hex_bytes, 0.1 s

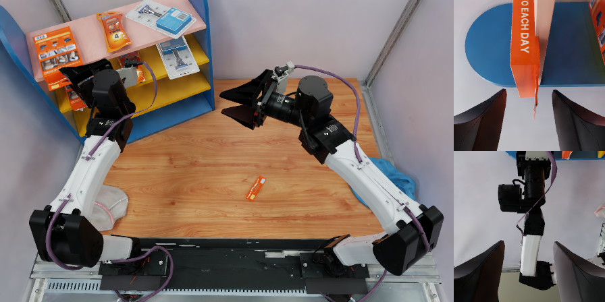R -6 526 445, -89 1 45, 1 100 -1, 55. L -408 547 548, -69 0 72, -1 100 -1, 50. Camera 965, -2 86 51, 100 2 0

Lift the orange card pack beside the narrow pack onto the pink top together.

80080080080080080062D7F98397F27FA7FB808715
